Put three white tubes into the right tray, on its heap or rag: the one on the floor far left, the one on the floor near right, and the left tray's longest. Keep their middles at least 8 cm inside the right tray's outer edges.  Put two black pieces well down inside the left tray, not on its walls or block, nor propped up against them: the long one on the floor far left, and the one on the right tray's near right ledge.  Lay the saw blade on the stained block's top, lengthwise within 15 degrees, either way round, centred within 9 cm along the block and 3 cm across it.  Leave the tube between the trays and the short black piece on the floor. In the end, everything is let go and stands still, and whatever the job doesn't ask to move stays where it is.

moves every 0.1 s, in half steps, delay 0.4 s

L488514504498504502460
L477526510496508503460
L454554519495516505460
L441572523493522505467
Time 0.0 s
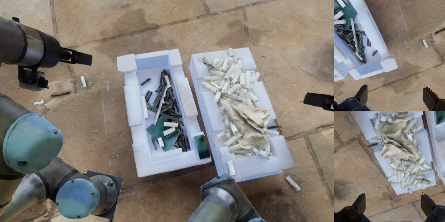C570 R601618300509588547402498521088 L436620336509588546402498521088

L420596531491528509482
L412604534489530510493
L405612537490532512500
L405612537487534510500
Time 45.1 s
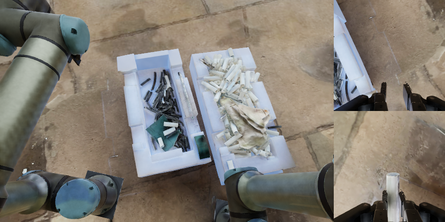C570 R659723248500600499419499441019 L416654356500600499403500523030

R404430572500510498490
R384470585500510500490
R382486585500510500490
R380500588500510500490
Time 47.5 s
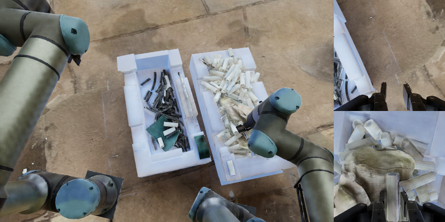C570 R584704303500600500407500462029 L416654356500600499403500523030

R500482500
R502464500
R519436503500494500492
R535426507500486500492
R563440512502458500493
R577464514502434500500
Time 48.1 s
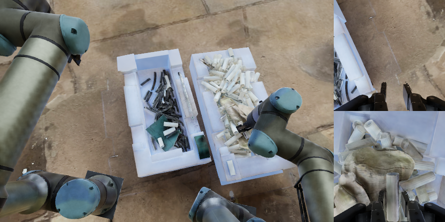C570 R584703303500600499407500462030 L416654356500600499403500523030

R596488517500418502500
R604496518498418500500
R610502517500418500500
R610502517500418500500
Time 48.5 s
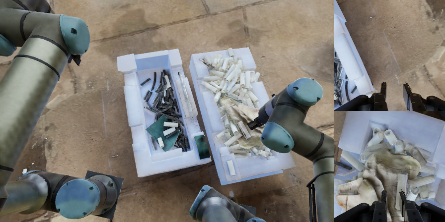C570 R592692305500600500415500448022 L416654356500600499403500523030

R608506517500420500500
R602510518500420500500
R590536516500430500500
R579556514500440500500
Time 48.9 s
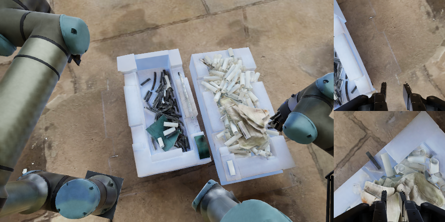C570 R611691308500600500453500412022 L416654356500600499403500523030

R548586509500468502500
R527596504500486500500
R506582501
R502558500
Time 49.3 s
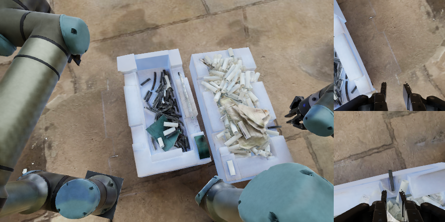C570 R628695311501600500500500400022 L416654356500600499403500523030

R500526500
R498512498
hold
hold
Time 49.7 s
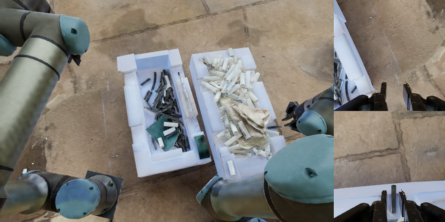C570 R634710312501600500510500400022 L416654356500600499403500523030

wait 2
R502518498
R503536495
R503548493
R501542496
R500532498
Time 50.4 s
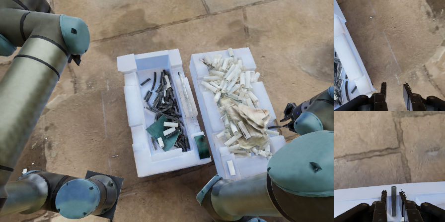C570 R633713312501600500510500400022 L416654356500600499403500523030

R500522500
R500514500
R500508500
R500504500500500502478
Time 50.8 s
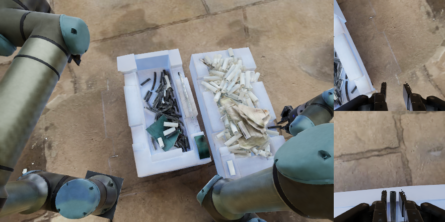C570 R634720311501600500510500400022 L416654356500600499403500523030

R500504500500500502478
R500502500500500500480
R502502500500500500492
R502502500500500500492
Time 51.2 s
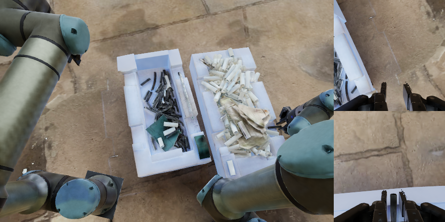C570 R634722311501600500510500400021 L416654356500600499403500523030

R500502500500500500492
R508486501
R516470501
R521442503
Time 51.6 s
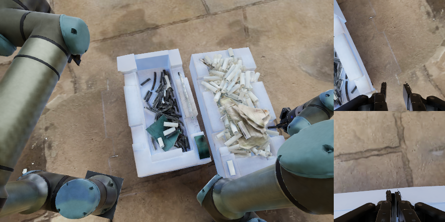C570 R634722311500600500510500401008 L416654356500600499403500523030

R518428501
R512432502
R508448501
R504474501
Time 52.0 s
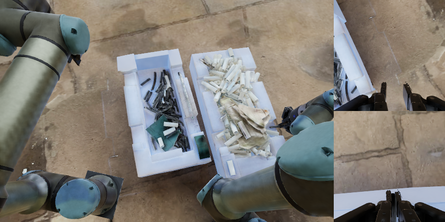C570 R635719311500600500510500401008 L416654356500600499403500523030

R502488500
hold
hold
R502482500
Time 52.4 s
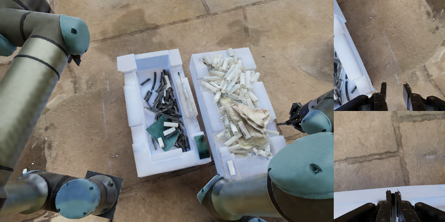C570 R637708311500600500510500401008 L416654356500600499403500523030

R502464500
R492428503
R481406507
R435414522500504500492
R394440535500508500492
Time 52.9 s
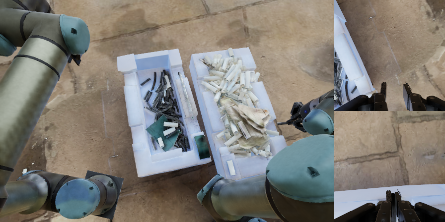C570 R637706311500600500510500401008 L416654356500600499403500523030

R361478544500510500492
R359496542500510500492
R355510543500510500492
R355508545500510500492
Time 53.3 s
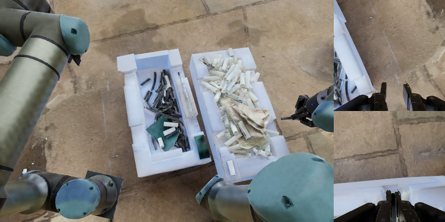C570 R630691314500600500509500400008 L416654356500600499403500523030

R353508545500510500492
R355508545500508500492
R355508545500508500492
R358508547500508500492
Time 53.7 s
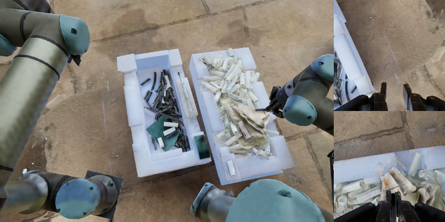C570 R604690322500600500503500400008 L416654356500600499403500523030

R356508547500510500492
R356508547500510500492
R355510545500510500492
R355510545500510500492
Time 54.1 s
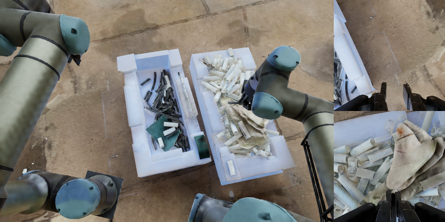C570 R577692330500600500497500400008 L416654356500600499403500523030

R355510545500510500492
R355508545500508500492
R355510545500508500492
R355510545500508500492
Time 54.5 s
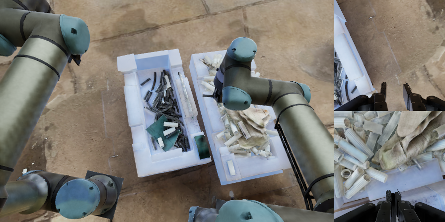C570 R550693338500600500491500400008 L416654356500600499403500523030

R355518545500510500492
R357524543500510500492
R368554539500510500492
R382578537500510500492
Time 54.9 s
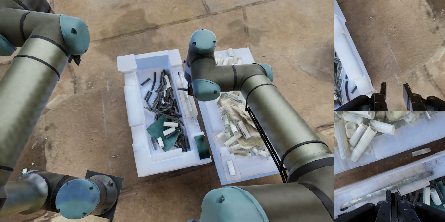C570 R523694346500600500486500401008 L416654356500600499403500523030

R415616527500506500492
R440632520
R475632506
R490618502
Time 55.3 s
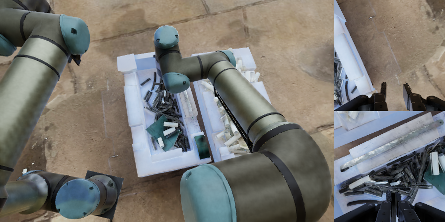C570 R498701354500600500480500402008 L416654356500600499403500523030

R500584498
R500558500
R500532500
R500526500
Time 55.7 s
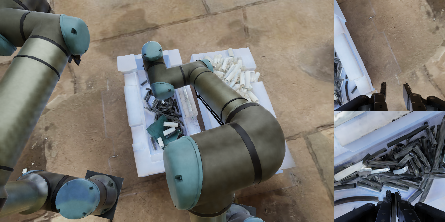C570 R488723357500600500478500402008 L416654356500600499403500523030

R500514498498500498514
R502508498498500498514
R500502498500500500514
hold
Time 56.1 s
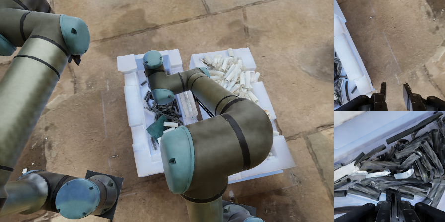C570 R488733357500600500478500402008 L416654356500600499403500523030

hold
hold
hold
R500484502
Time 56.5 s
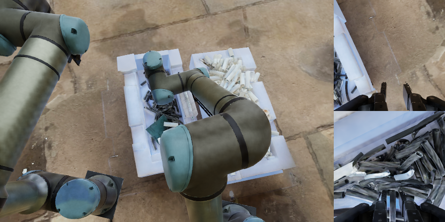C570 R488734357500600500478500402022 L416654356500600499403500523030

R500468502
R500436502
R500416500
R504386499
R510372496
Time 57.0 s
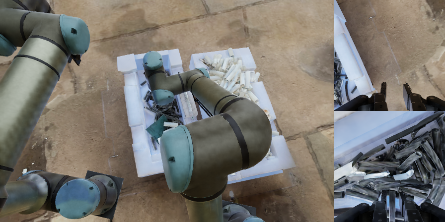C570 R488733357500600500478500402022 L416654356500600499403500523030

R523362490
R532366485
R545370479
R553374474
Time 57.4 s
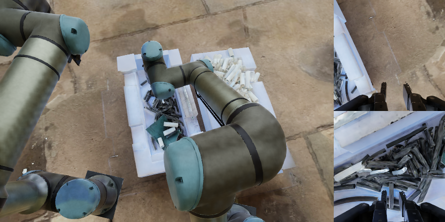C570 R489717357500600500478500402022 L416654356500600499403500523030

R566382467
R571390464
R567410465
R560424468
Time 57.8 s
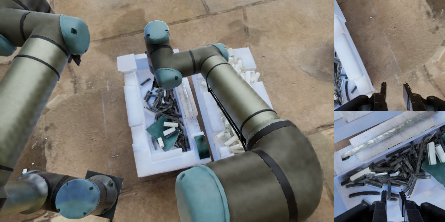C570 R495692354500600500478500402022 L416654356500600499403500523030

R543450477
R530464485
R513486492
R506494497
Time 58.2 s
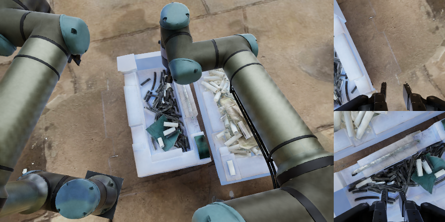C570 R507673348500600500478500402022 L416654356500600499403500523030

hold
hold
hold
hold
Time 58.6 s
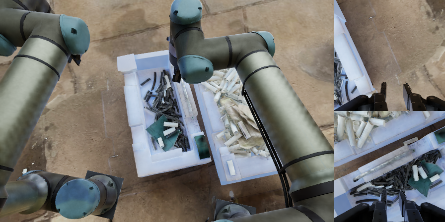C570 R512667345500600500478500402022 L416654356500600499403500523030

hold
hold
hold
hold
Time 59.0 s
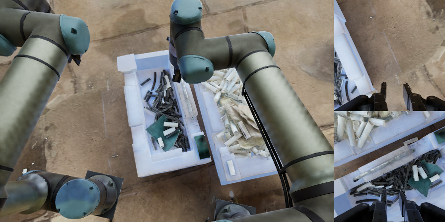C570 R512667345500600500478500402022 L416654356500600499403500523030

hold
hold
hold
hold
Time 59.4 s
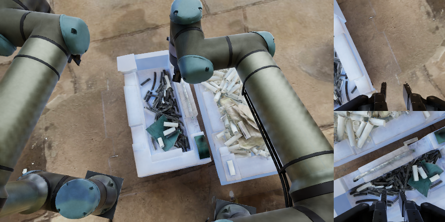C570 R512667345500600500478500402022 L416654356500600499403500523030

hold
hold
hold
hold
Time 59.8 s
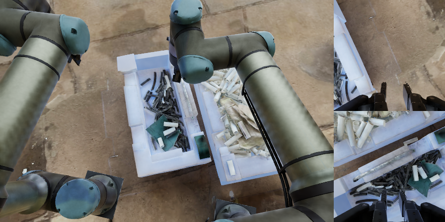C570 R512667345500600500478500402022 L416654356500600499403500523030

done
